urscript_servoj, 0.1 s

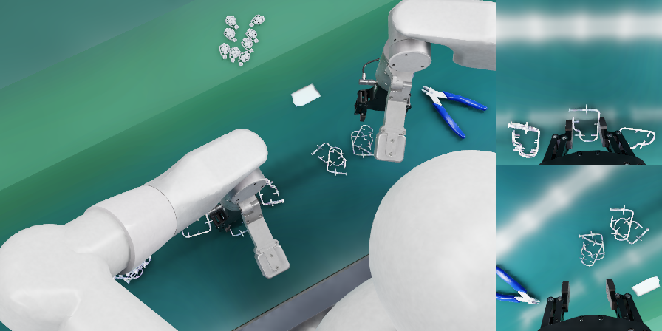R joints 78 57 -92 -104 -11 -9 80, 378 -237 100, 0 0 -100, 54 84 0, 46. L joints -89 19 122 -93 11 -13 -57, 355 65 14, 0 1 -100, -2 100 1, 33. Camera 19 227 1221, 32 -18 -93, -49 -87 0
servoj([1.3652, 1.0024, -1.6068, -1.8222, -0.1836, -0.1650, 1.3898]) # right
rq_move(90) # right
servoj([-1.5515, 0.3381, 2.1211, -1.6216, 0.1938, -0.2227, -0.9985]) # left
rq_move(137) # left

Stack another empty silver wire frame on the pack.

rq_move(92) # right
servoj([-1.5893, 0.3561, 2.1046, -1.6518, 0.1666, -0.2290, -1.0232]) # left
rq_move(152) # left
